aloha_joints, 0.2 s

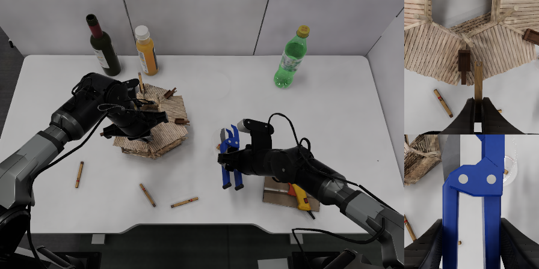R joints 35 84 -45 23 28 19, 257 -82 139, 33 45 -83, 4 -89 -46, 46. L joints -26 94 -78 -7 68 -38, 300 126 185, 6 -19 -98, 19 -96 19, 6. Camera -5 -8 859, 42 0 -91, 1 -100 0
[-0.462, 1.638, -1.354, -0.119, 1.192, -0.659, 0.06, 0.610, 1.472, -0.787, 0.396, 0.490, 0.340, 0.47]

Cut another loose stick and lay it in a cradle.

[-0.459, 1.666, -1.351, -0.084, 1.202, -0.639, 0.00, 0.610, 1.472, -0.787, 0.396, 0.490, 0.340, 0.46]
